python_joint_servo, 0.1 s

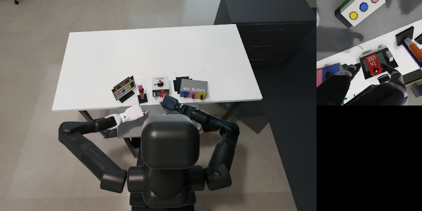R joints -53 -35 58 -9 -63 -4 19, 482 -20 108, 57 15 -81, 19 94 30, 39, tips 0 91 168, 0 147 180, -12 94 122, -29 102 125, -46 106 121. L joints -66 59 -97 -16 41 11 24, 412 123 103, 46 -26 -85, 14 -92 36, 56, tips -3 96 159, -3 173 161, 11 110 106, 31 106 108, 49 108 108. Camera -92 20 1174, 46 0 -89, -2 -100 -1
right.servo_j([-0.932, -0.612, 1.011, -0.163, -1.100, -0.074, 0.324])
right.gripper.move(0.039)
right.move_thumb(0.000, 0.091, 0.168)
right.move_index(0.000, 0.147, 0.180)
right.move_middle(-0.012, 0.094, 0.122)
right.move_ring(-0.029, 0.102, 0.125)
right.move_little(-0.046, 0.106, 0.121)
left.servo_j([-1.157, 1.031, -1.701, -0.275, 0.719, 0.195, 0.417])
left.gripper.move(0.056)
left.move_thumb(-0.003, 0.096, 0.159)
left.move_index(-0.003, 0.173, 0.161)
left.move_middle(0.011, 0.110, 0.106)
left.move_ring(0.031, 0.106, 0.108)
left.move_little(0.049, 0.108, 0.108)

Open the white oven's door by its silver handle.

right.servo_j([-1.042, -0.492, 1.135, -0.105, -1.310, -0.083, 0.452])
right.gripper.move(0.044)
left.servo_j([-1.159, 1.001, -1.731, -0.225, 0.965, 0.166, 0.491])
left.gripper.move(0.061)
left.move_index(-0.003, 0.172, 0.161)
